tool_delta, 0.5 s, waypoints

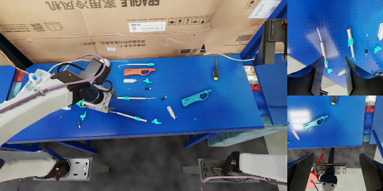R 348 382 271, 0 88 48, 100 0 -1, 87. L -137 626 247, 6 97 23, 29 -24 93, 39. Camera 702, -1 91 41, 100 1 0

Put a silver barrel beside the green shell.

R500500500 L455499513509493498500
